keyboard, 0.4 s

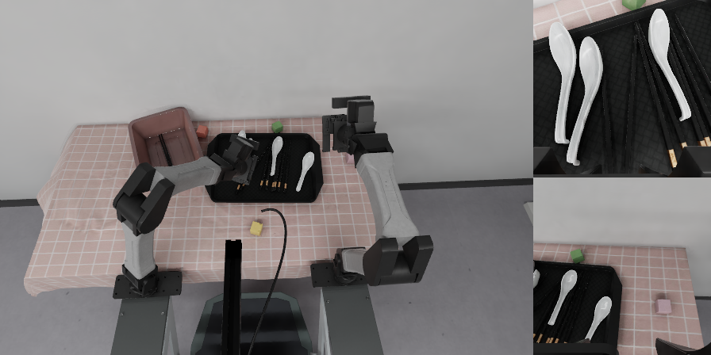R 215 738 521, -5 68 73, 100 -1 8, 73. L -80 946 519, 24 80 54, 93 -2 -38, 40. Camera 979, 0 88 48, 100 0 0

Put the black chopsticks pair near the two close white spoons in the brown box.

L> a1 f16 s3 k1 j2
